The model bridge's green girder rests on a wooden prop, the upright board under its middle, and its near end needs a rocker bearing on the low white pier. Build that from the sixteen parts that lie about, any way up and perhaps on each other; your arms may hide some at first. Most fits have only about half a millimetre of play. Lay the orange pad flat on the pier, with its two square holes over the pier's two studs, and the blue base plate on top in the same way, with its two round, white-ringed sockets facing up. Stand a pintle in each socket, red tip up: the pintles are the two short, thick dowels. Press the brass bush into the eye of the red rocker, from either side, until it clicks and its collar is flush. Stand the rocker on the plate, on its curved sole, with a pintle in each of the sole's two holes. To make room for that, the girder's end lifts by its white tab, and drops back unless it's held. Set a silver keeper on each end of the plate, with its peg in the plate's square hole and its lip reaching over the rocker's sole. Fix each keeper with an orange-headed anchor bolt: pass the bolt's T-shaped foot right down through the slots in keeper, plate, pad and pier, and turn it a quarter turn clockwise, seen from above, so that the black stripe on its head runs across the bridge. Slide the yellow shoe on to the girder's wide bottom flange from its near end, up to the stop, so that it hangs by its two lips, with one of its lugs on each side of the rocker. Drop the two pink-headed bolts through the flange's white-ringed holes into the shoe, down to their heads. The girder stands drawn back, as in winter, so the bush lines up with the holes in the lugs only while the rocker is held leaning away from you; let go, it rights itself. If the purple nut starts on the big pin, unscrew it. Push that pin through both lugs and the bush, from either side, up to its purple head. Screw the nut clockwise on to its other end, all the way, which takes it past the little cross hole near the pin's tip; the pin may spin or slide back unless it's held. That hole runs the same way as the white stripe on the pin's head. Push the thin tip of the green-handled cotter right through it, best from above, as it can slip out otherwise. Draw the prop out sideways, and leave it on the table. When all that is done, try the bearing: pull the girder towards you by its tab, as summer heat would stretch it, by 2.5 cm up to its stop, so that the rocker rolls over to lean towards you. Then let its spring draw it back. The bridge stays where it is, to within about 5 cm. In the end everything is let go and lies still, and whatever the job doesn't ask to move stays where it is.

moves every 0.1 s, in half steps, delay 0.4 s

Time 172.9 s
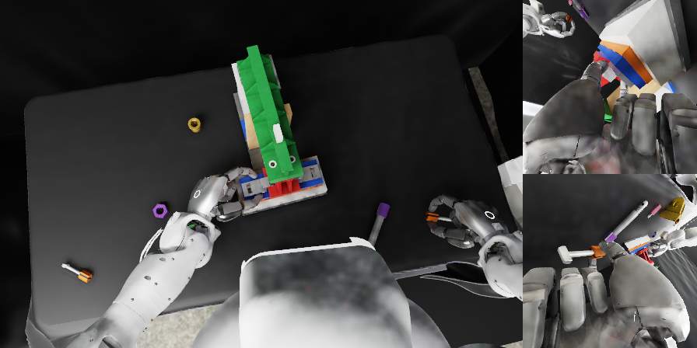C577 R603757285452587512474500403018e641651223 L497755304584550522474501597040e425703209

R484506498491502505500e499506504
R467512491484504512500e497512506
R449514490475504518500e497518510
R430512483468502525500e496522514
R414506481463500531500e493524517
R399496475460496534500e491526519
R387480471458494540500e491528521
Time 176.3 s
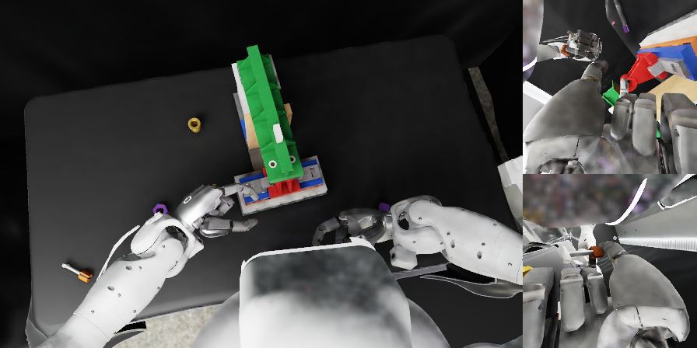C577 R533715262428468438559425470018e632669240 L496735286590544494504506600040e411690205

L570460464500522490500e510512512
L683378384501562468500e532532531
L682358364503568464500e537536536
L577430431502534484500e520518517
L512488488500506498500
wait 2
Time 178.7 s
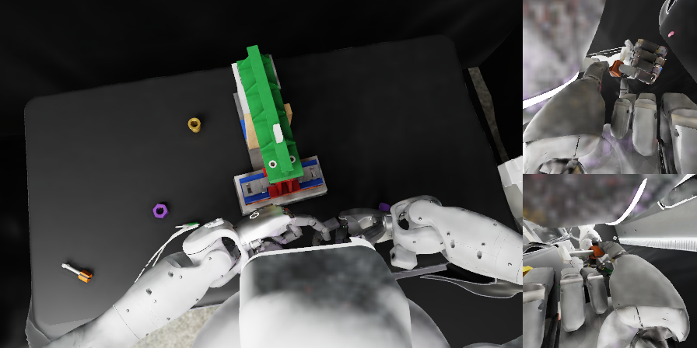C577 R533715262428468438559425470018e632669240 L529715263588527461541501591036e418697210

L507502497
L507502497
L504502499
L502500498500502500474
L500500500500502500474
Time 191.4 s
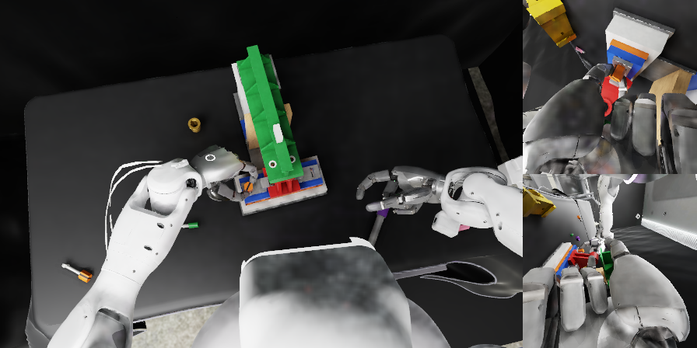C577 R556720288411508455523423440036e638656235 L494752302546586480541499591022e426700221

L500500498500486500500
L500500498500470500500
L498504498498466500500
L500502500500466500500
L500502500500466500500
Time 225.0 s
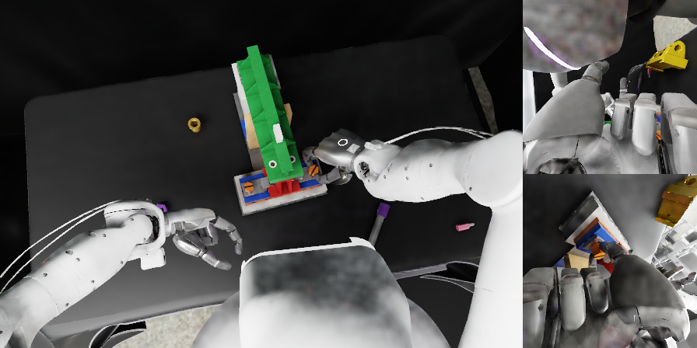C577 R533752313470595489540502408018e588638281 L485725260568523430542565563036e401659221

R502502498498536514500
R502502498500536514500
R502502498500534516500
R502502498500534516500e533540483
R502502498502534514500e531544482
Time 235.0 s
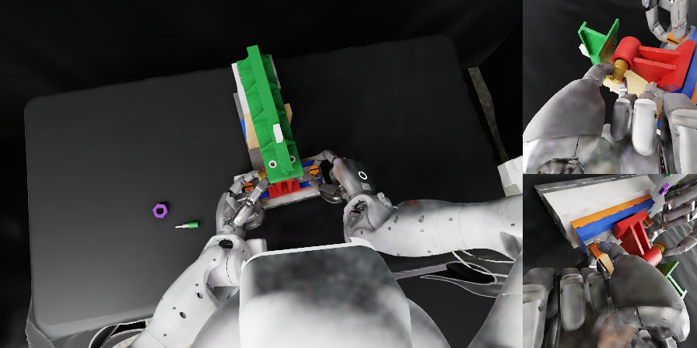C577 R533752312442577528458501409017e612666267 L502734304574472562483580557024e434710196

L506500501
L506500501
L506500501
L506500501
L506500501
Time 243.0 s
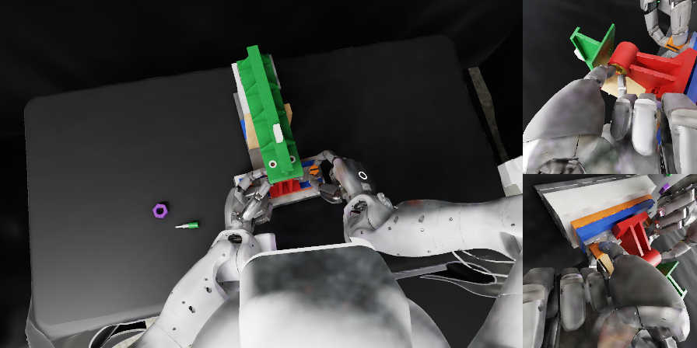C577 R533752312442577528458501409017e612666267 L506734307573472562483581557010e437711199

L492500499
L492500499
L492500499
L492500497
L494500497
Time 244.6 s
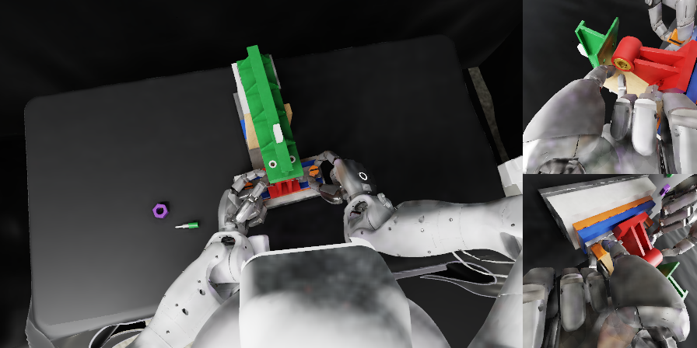C577 R533752312443577528458501409027e612667267 L503734306573472562483581556010e435710198

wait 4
L496496497504504501500e492496501
L487482492509510497500e476486500
L474464484513518494500e456474497
L465450475515524492500e442462495
L460440468518526491500e436454494
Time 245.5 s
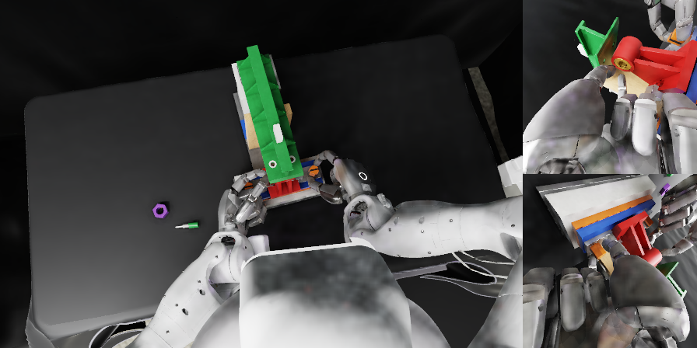C577 R533752312442577528458502409028e612667266 L503734306574472562483580557010e434709198

L461438464518528491500e438450495
L463442462515526492500e446450496
L471452467511520494500e458458496
L483470481507512495500e476474498
L493490493e492490501
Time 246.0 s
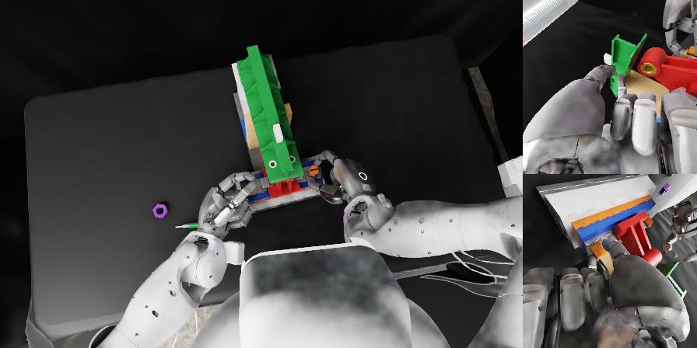C577 R533752312442577528458502409028e612667266 L495721299581458541502572569010e422702197

hold
hold
hold
hold
R502500498496500501500e502498500
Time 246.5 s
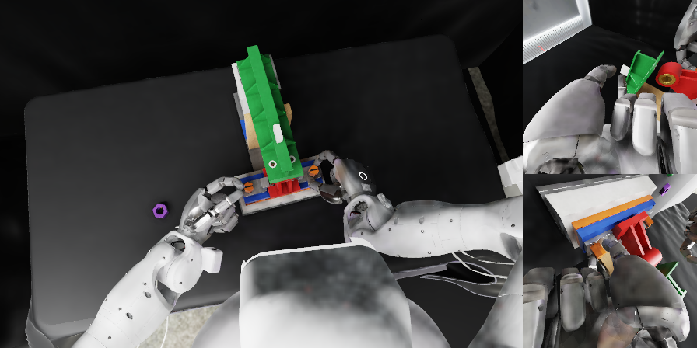C577 R533752312442577528458502409028e612667266 L490712294583452527515566573010e414694196

R509500495490504500500e504488501
R516498488484510500500e506478503
R525498480476514500500e510468503
R530496474472516500500e512460504
R531494468469516501500e512456502
R532494460467518501500e514456500
R531492456467520501500e515458496
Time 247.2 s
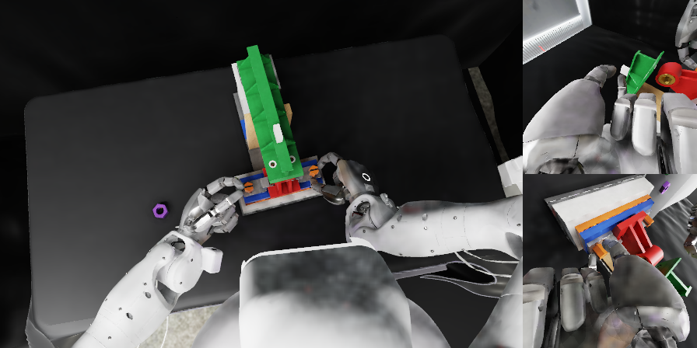C577 R536752310444579523453493412028e613663267 L490713294583452527515566573010e414694196

R529492456467520501500e513460496
R522490461473516502500e511466496
R515490468481512503500e509474495
R509494481488508502500e507484497
R503496494e502494498
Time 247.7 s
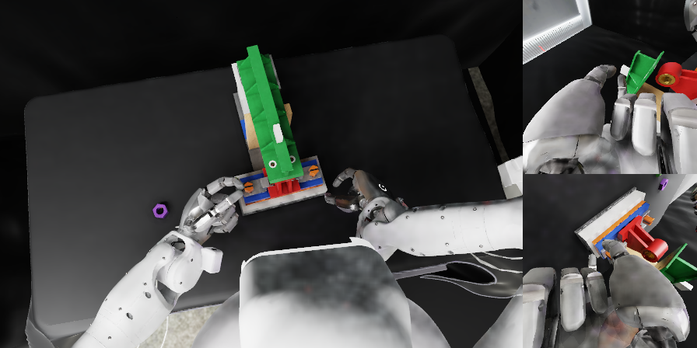C577 R544751299446584508439468428028e616653267 L490713294583452527515566573010e414694196

hold
hold
hold
hold
hold
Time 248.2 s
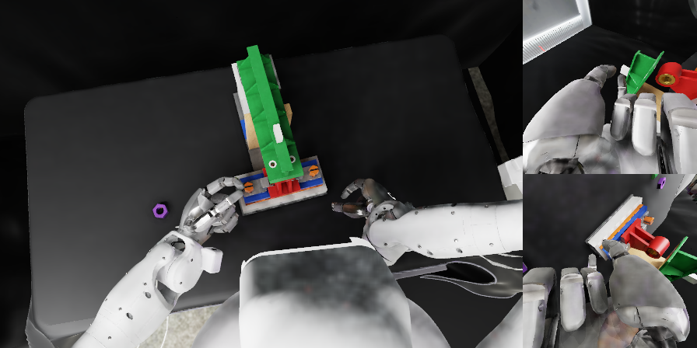C577 R547749293446584502434459437028e618648266 L490713294583452527515566573010e414694196

hold
R500502498e500500500
R503508492494502499500e500502500
R506514485488506500500e498502502
R508520475484508500500e498504502
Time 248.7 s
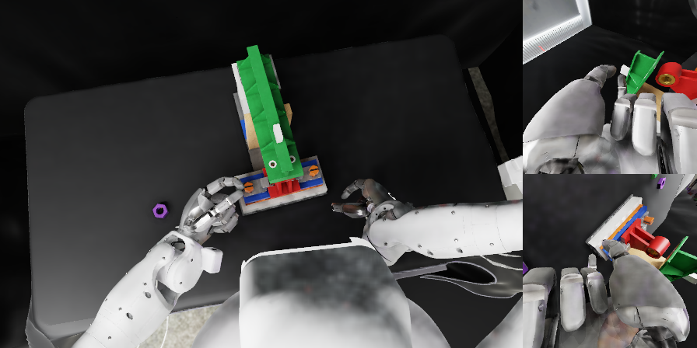C577 R547749293446584502434458438028e618648266 L490713294583452527515566573010e414694196

R509524469478510499500e498506502
R512528459472512500500e498506502
R511530453470514499500e498506502
R510530449467518501500e495508503
R507528440463520503500e495508503
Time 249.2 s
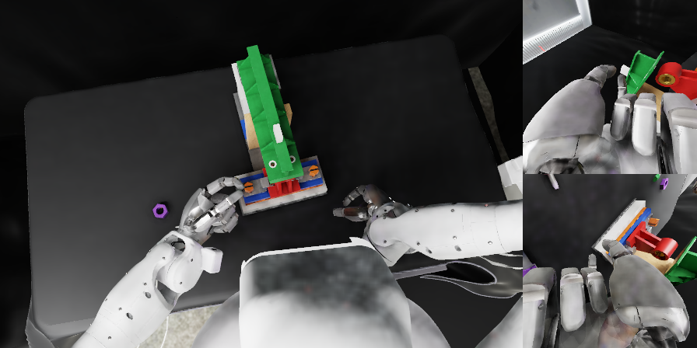C577 R549753289446584496431452446028e618649266 L490713294583452527515566573010e414694196

R503524438461520502500e496510501
R500520435461522504500e496510501
R496516433459526506500e495510503
R490512434459528506500e495512503
R483506437458530508500e495512503
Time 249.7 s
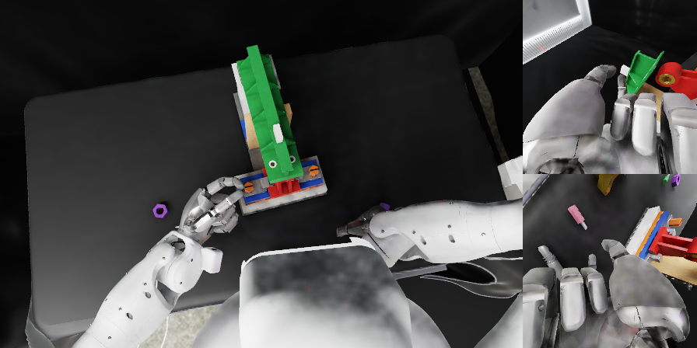C577 R551760275443579478425439475028e617650267 L490713294583452527515566573010e414694196

R478500442458530508500e496512501
R476496448460532508500e496512501
R473492453460534510500e496510501
R469490463464534511500e496512501
R468488471466536509500e496512501
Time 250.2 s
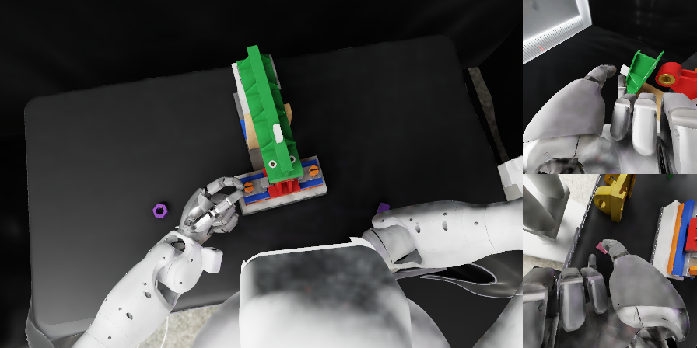C577 R548763258430563467429433522028e616653267 L490713294583452527515566573010e414694196

R467488481469536507500e493512503
R467488489471534508500e493512503
R469490493472534508500e496512501
R472490498475532506500e496510501
R475492504479530507500e496508501
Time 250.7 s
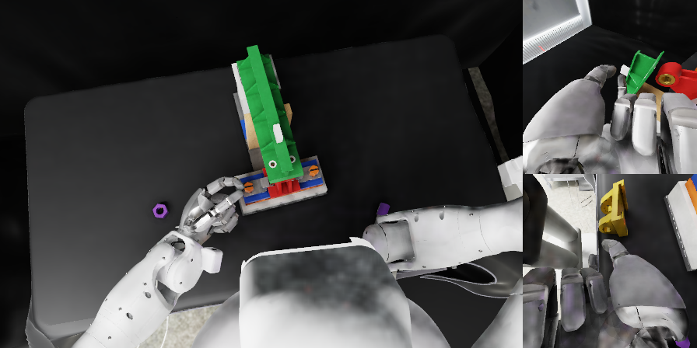C577 R540760248415545474450443565028e615656267 L490713294583452527515566573010e414694196

R476494509483528506500e498508500
R480496509485524504500e498508500
R486498510488522502500e498506500
R489498508490518502500e498504500
R493500505494512501500e498504502
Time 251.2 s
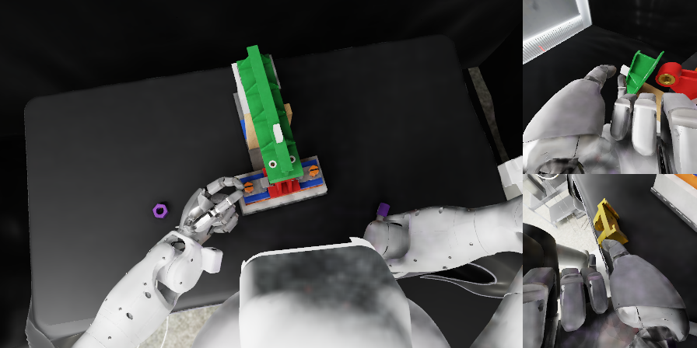C577 R532757247406534493478459589028e614658268 L490713294583452527515566573010e414694196

R496500501496506501500e498502500
Re500502500
hold
hold
hold
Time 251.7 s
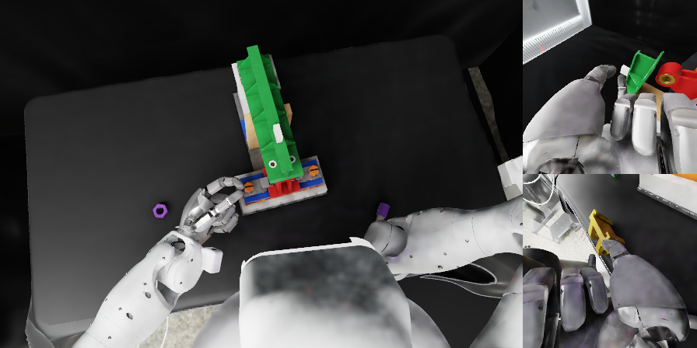C577 R529757250405532505494467594028e613660268 L490713294583452527515566573010e414694196

hold
R500500500500500500540
R500500500500500500540
R500500500500500500532
R500500500500500500518
R500500500500500500507
hold
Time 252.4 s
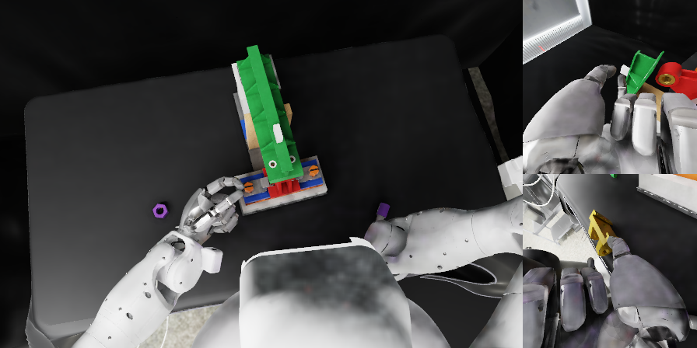C577 R529757250405532505495468595057e613660268 L490713294583452527515566573010e414694196

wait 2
R493510503
R485518506
R481518503
R488514502
R487514504
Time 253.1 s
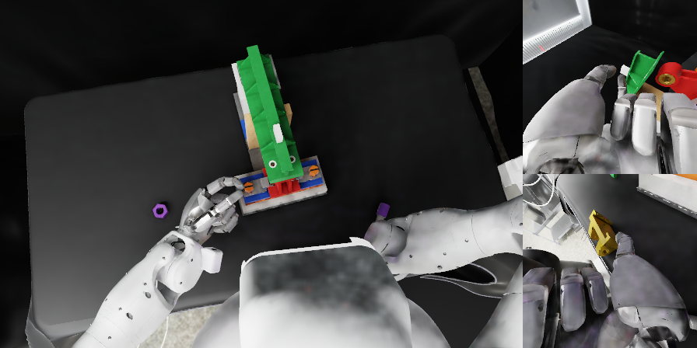C577 R529757250405532506495468595081e613660268 L490713294583452527515566573010e414694196

R485516506
R488514502
R490512502
R487512504e478506511
R492506501e482500509
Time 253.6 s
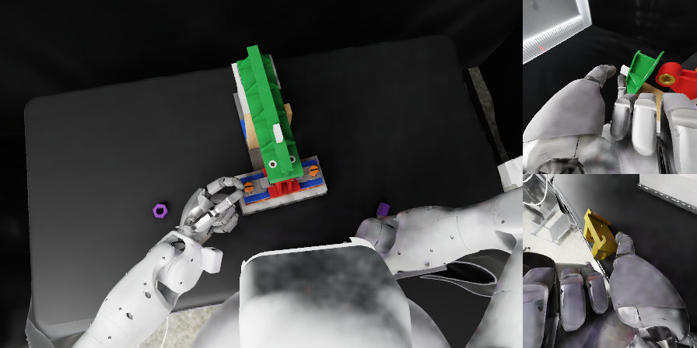C577 R525761251405532505495468595081e609664270 L490713294583452527515566573010e414694196

R496504501
R493508503
R496504501500500500474
R498500500500500500474
R500500500500500500492
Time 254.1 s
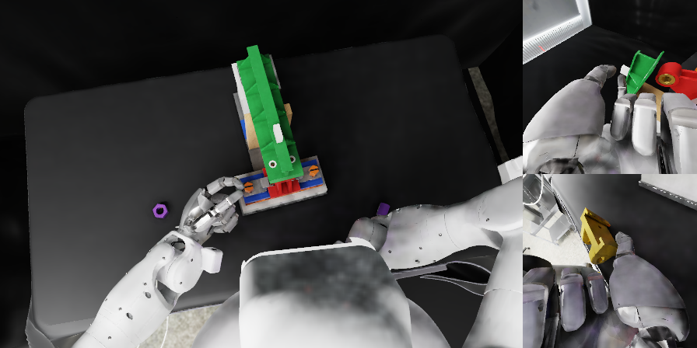C577 R522764252405532505495468595081e605666272 L490713294583452527515566573010e414694196

hold
hold
hold
R500490500500500500506
R500478500
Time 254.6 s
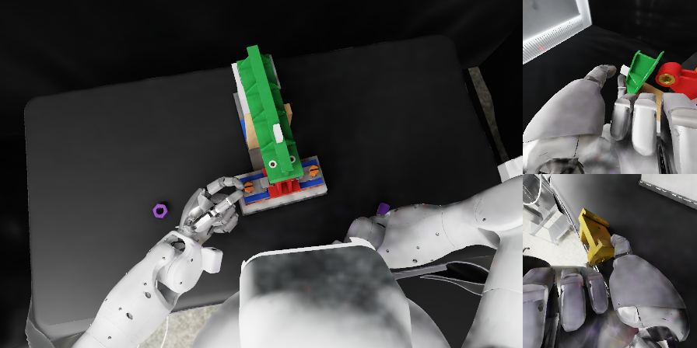C577 R521765252405532505495468595064e604667272 L490713294583452527515566573010e414694196

R502474502
R502472502
R500472502
R500484502
R502496502
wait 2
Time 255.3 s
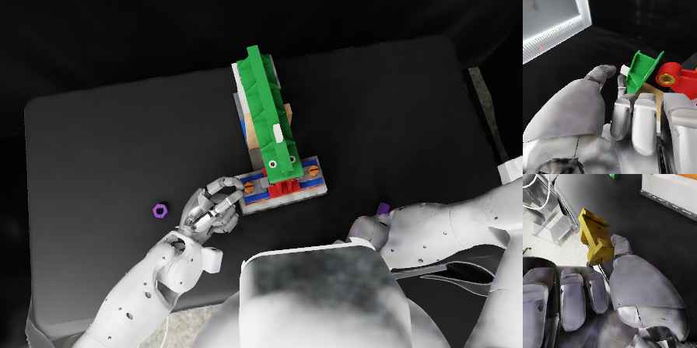C577 R521759252405532505494468595064e606663272 L490713294583452527515566573010e414694196

hold
R504500511508498499500e502494500
R513498536531494499500e506478503
R520490570557488500500e510462503
R523474599576486503500e514448500
R519450614586486509500e517440496
R511424613589484514500e519436493
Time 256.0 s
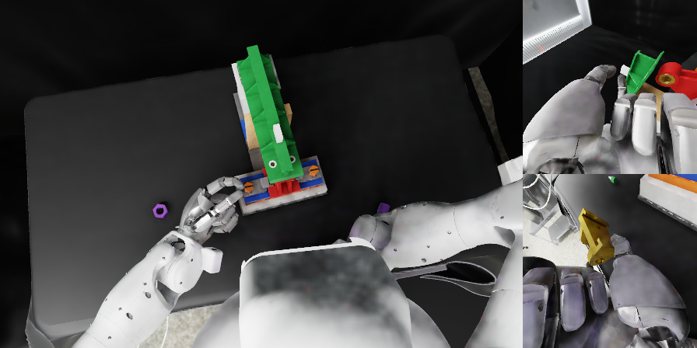C577 R522758254405532506493462592064e608660272 L490713294583452527515566573010e414694196

R503406600584486519500e518440491
R496400578572488521500e516448488
R494414554554492518500e514460488
R495444530533496511500e509476491
R500478510512498504500e505490497
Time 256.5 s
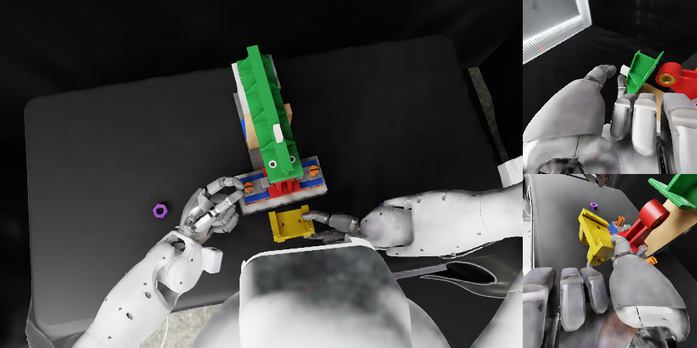C577 R527745280402517512489409540064e611646271 L490713294583452527515566573010e414694196

R502496502
hold
hold
hold
R497500504
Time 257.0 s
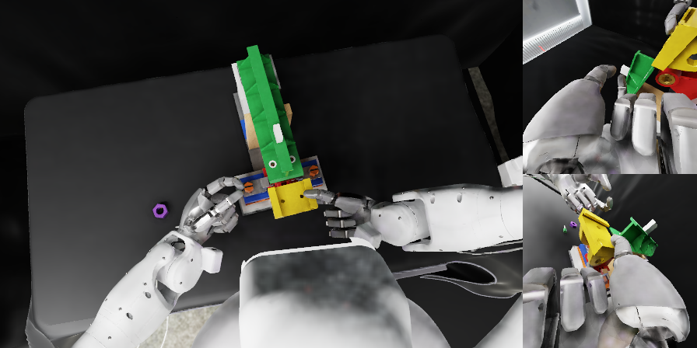C577 R526730290400503509498400506064e614639269 L490713294583452527515566573010e414694196

R497500508
R497500510
R497500506
R497500504
R497500504
R497500504
R497500504
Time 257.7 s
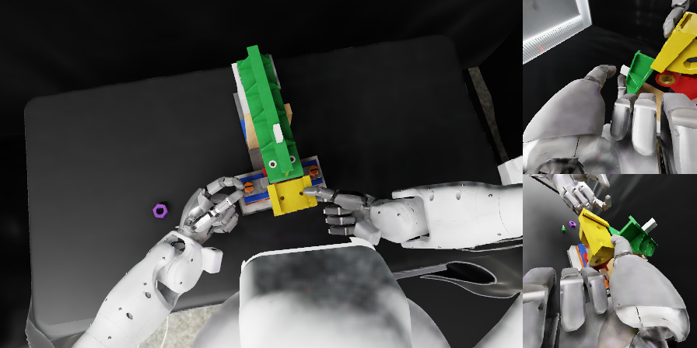C577 R526730291400503509498400506064e613639269 L490713294583452527515566573010e414694196

R497500504
R499500504
R499500504
R497500506
R497500508
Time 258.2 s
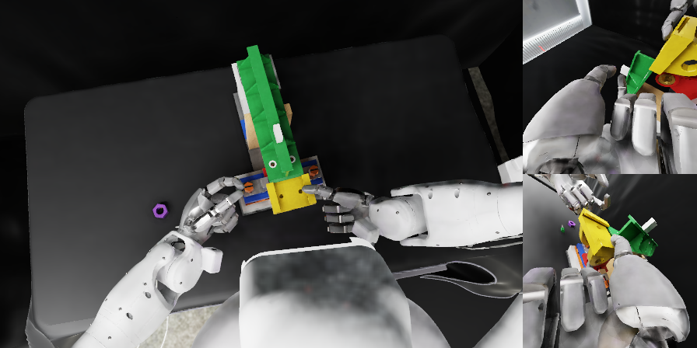C577 R525730292400503509498400506064e613639270 L490713294583452527515566573010e414694196

R499500508
R499500508
R497500506
R497500506
R499500504
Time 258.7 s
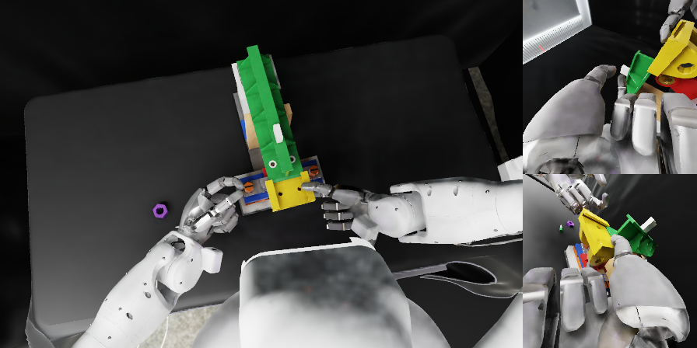C577 R525730294400502509498400506064e612639270 L490713294583452527515566573010e414694196

hold
hold
hold
R496500512
R495500521
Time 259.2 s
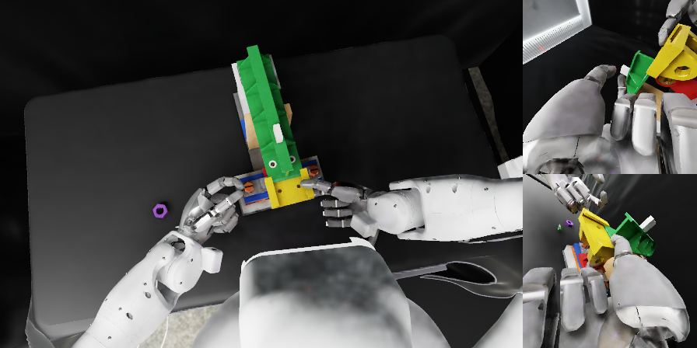C577 R525729295400502509498400506064e612639271 L490713294583452527515566573010e414694196

R496500514
R496500514
R495500517
R496500516
R496500516
R496500516
R496500514
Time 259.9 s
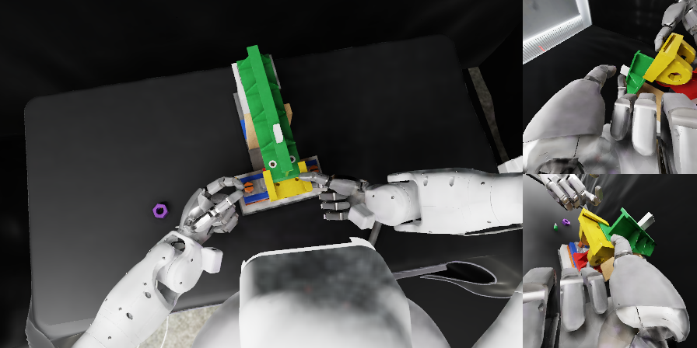C577 R524729300400502509498400506064e610639272 L490713294583452527515566573010e414694196

R496500512
R496500512
R497500510
R497500510
R498500510
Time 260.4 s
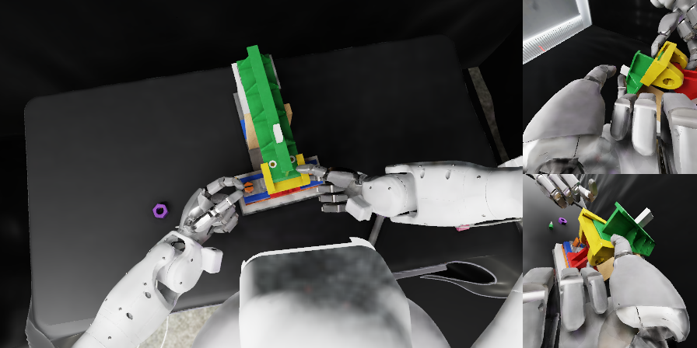C577 R523729303400502509498400506064e609639273 L490713294583452527515566573010e414694196

R499500508
R497500508
R497500506
R499500504
R499500506
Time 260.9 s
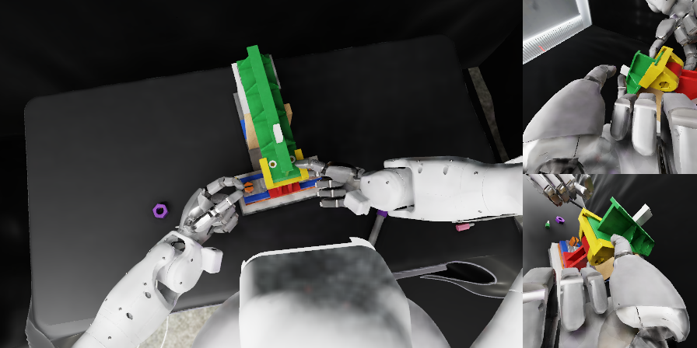C577 R522729306400502509498400506064e608639273 L490713294583452527515566573010e414694196

R497500508
R497500508
R499502508
R499500508
R497500508
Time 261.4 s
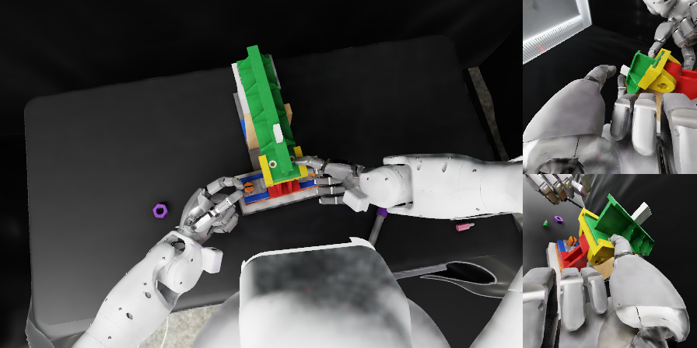C577 R521729308400502509498400506064e607640274 L490713294583452527515566573010e414694196

R497500506
R500500502498500500516
R500500500498500500516
R500500500500500500507
hold
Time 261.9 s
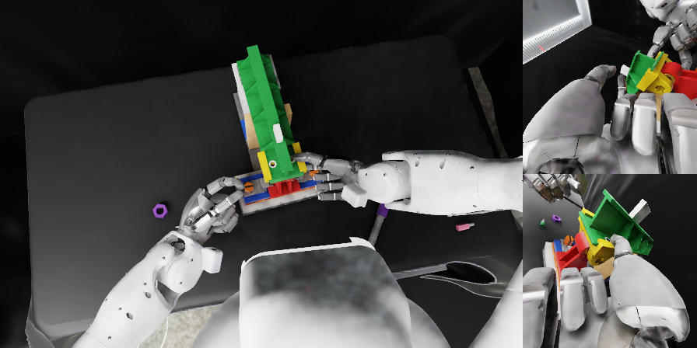C577 R521729310400502509498400506064e606640274 L490713294583452527515566573010e414694196

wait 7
R506500503
R510500503
R512500504
R510500503
R510500503
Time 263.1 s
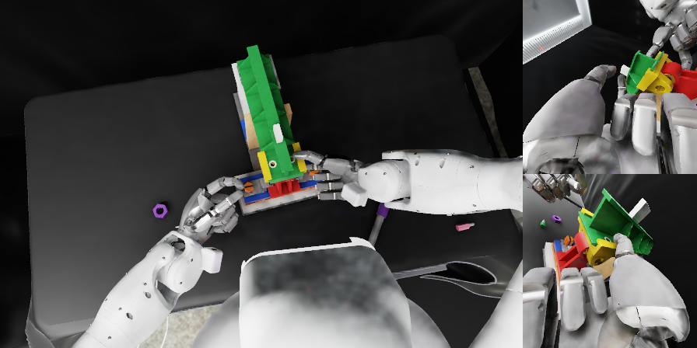C577 R521729310400502509498400507074e606640274 L490713294583452527515566573010e414694196

R510500503
R508500503
R508500501
R508500501
R508500503
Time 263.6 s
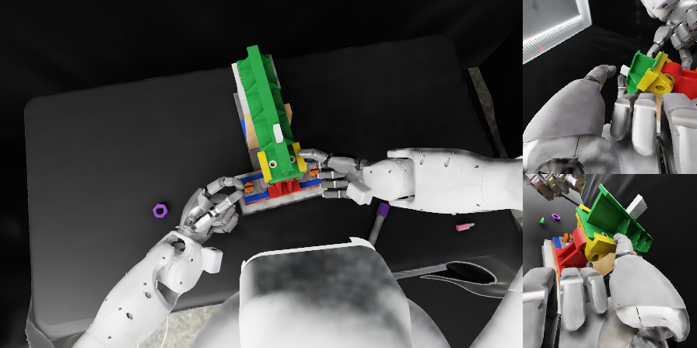C577 R524730311400502509498400507074e607640274 L490713294583452527515566573010e414694196

R508500503
R508500501
R508500501
R506500503
R506500503
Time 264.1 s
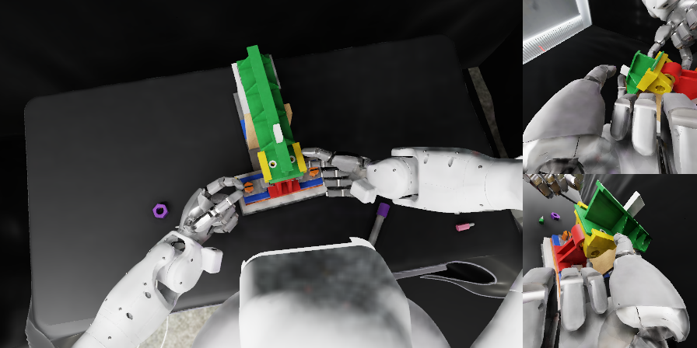C577 R525730312400502509498400507074e608640273 L490713294583452527515566573010e414694196

R506500501
R504500501500500500460
R502500500500500500460
R500500500500500500481
hold
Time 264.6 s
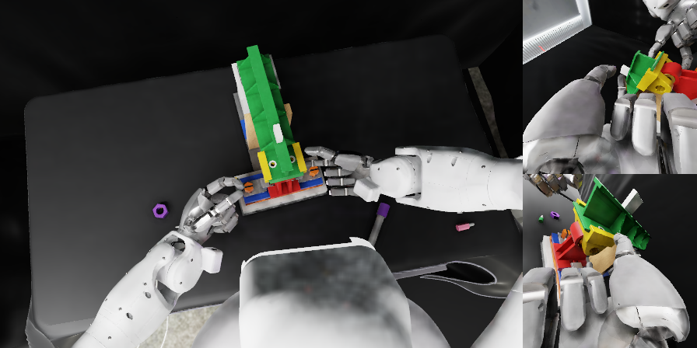C577 R527730312400502509498400507074e609639273 L490713294583452527515566573010e414694196

hold
hold
hold
hold
hold
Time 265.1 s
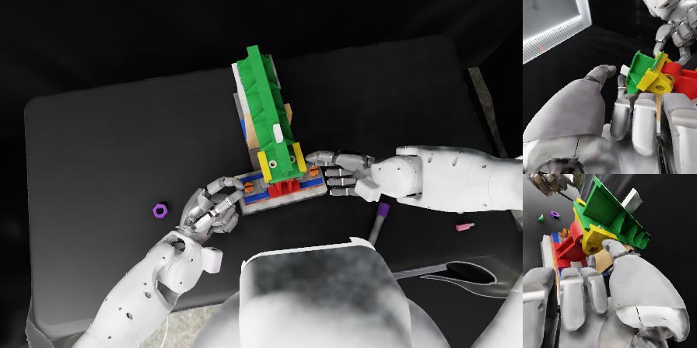C577 R528730312400502509498400507030e609639273 L490713294583452527515566573010e414694196

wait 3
R502500500e500500500
R506504499502498498500e502500498
R513510496503496494500e505500497
R521516495505494491500e507500497
R527520494508492487500e507500495
R533524493508490485500e509500493
R540528492511490481500e511500492
R546532489511488479500e513500492
R552532490513486478500e514500490
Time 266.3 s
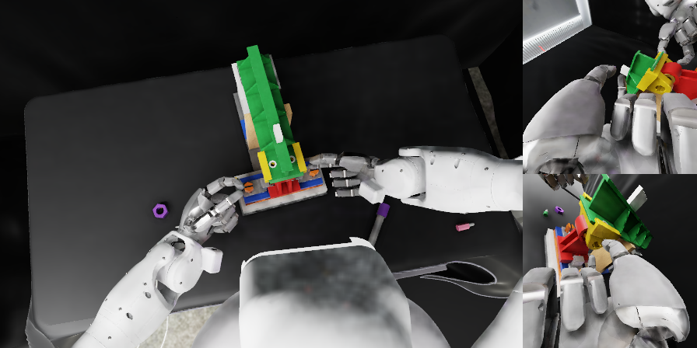C577 R531732311400507505493400503030e610639272 L490713294583452527515566573010e414694196

R558536491516486476500e516500490
R564536492516484474500e516500488
R570538490516482472500e516500486
R574538489516482472500e516500486
R578536490519480470500e519500485
